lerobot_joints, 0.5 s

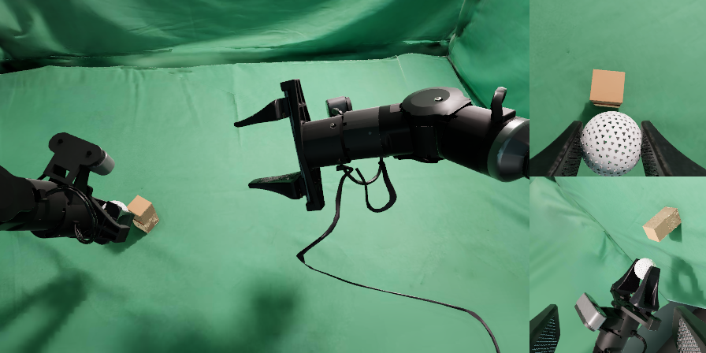R joints 24 100 -67 82 44 20, 337 28 206, 21 89 -41, -68 -16 -71, 74. L joints -5 81 -46 -20 33 41, 315 238 107, 45 -28 -85, -49 -87 3, 39. Camera 25 33 594, 58 -4 -82, -7 -100 0
{"right_j1.pos": 24.3, "right_j2.pos": 100.2, "right_j3.pos": -67.5, "right_j4.pos": 82.3, "right_j5.pos": 44.2, "right_j6.pos": 20.2, "right_grip.pos": 74, "left_j1.pos": -5.4, "left_j2.pos": 81.0, "left_j3.pos": -46.3, "left_j4.pos": -20.1, "left_j5.pos": 32.7, "left_j6.pos": 41.3, "left_grip.pos": 39}

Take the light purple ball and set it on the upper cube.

{"right_j1.pos": 23.9, "right_j2.pos": 99.1, "right_j3.pos": -66.5, "right_j4.pos": 82.9, "right_j5.pos": 43.7, "right_j6.pos": 19.2, "right_grip.pos": 75, "left_j1.pos": -5.4, "left_j2.pos": 81.1, "left_j3.pos": -45.5, "left_j4.pos": -17.9, "left_j5.pos": 31.0, "left_j6.pos": 40.0, "left_grip.pos": 34}
